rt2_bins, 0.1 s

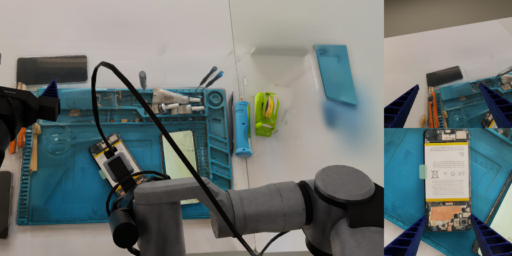R 264 34 19, 31 21 -93, 55 -83 0, 74. L 442 223 220, 81 -12 -57, -16 -99 -3, 103. Camera 166 -2 861, 28 -10 -96, -2 -100 10

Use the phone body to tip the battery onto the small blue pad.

0 128 128 135 128 128 128 118 128 128 128 128 128 128 0
